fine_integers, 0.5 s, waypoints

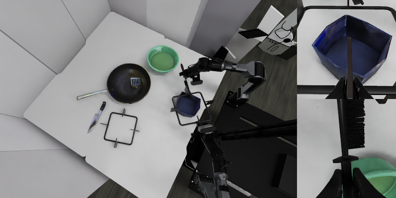R 392 -219 193, 27 -7 -96, 70 70 15, 11. L 181 39 209, 53 -60 -60, -75 -67 1, 4. Camera 375 299 1095, 16 -26 -95, -86 -51 0
39162,-21858,19252,11233,26347,631,1066,18114,3925,20933,22969,-10220,11503,408

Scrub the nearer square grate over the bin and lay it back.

38787,-20032,19967,11469,25974,1344,0,18167,3911,21123,22811,-10304,11538,0
